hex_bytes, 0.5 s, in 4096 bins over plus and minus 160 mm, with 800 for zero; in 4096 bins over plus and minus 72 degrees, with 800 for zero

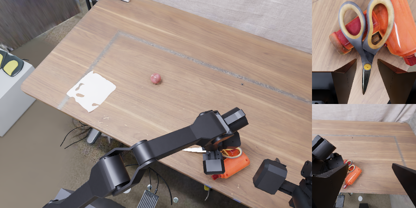R 312 488 75, 33 66 68, 91 -2 -42, 86. L 190 731 188, 25 97 1, 1 1 -100, 40. Camera 771, 0 90 44, 100 0 0

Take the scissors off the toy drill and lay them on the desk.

8008008008008008000007FB80A871800800800901
